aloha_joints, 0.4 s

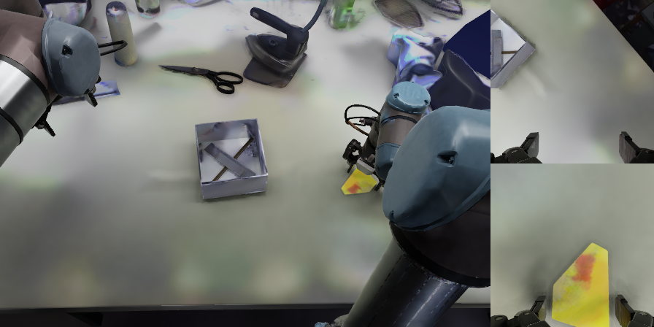R joints 72 -73 123 -140 -90 24, 495 -323 9, 0 0 -100, 66 75 0, 77. L joints 74 -98 101 -92 -90 -65, 449 315 306, 0 1 -100, -77 64 0, 87. Camera -1 6 856, 54 -2 -84, -1 -100 2
[1.298, -1.716, 1.758, -1.603, -1.575, -1.140, 1.00, 1.261, -1.275, 2.141, -2.436, -1.562, 0.417, 0.88]

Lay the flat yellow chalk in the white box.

[1.298, -1.716, 1.758, -1.603, -1.575, -1.140, 1.00, 1.261, -1.264, 2.145, -2.446, -1.563, 0.415, 0.89]
